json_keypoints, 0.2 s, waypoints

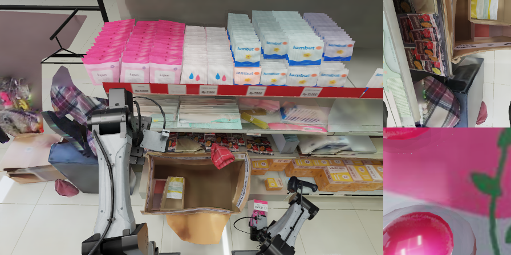R 180 -327 24, 42 -3 -91, -15 -99 -4, 51. L 312 213 735, 41 -9 -91, -90 13 -42, 98. Camera -59 73 1268, 63 -3 -77, -3 -100 2
{"right": {"points": [130.1, -324.0, 133.0, 185.4, -292.4, 25.3, 174.6, -362.5, 22.6]}, "left": {"points": [263.1, 224.0, 843.7, 259.4, 220.5, 710.1, 365.4, 205.2, 759.8]}}

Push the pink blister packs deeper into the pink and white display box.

{"right": {"points": [142.3, -333.8, 137.7, 199.2, -307.8, 29.5, 186.8, -376.4, 29.0]}, "left": {"points": [263.0, 224.0, 844.0, 259.4, 220.5, 710.3, 365.5, 205.2, 760.1]}}
